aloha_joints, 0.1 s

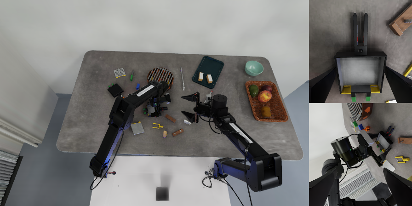R joints 11 68 38 4 -47 92, 307 -114 192, 46 81 -36, -49 -11 -86, 87. L joints -37 135 112 -67 0 43, 367 37 13, -2 2 -100, -99 -17 1, 84. Camera -126 47 979, 49 -1 -87, 1 -100 2
[-0.642, 2.365, 1.959, -1.165, -0.004, 0.751, 0.96, 0.194, 1.188, 0.666, 0.075, -0.822, 1.603, 0.99]

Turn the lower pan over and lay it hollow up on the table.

[-0.642, 2.365, 1.959, -1.164, -0.004, 0.751, 1.00, 0.194, 1.188, 0.666, 0.075, -0.822, 1.603, 1.00]
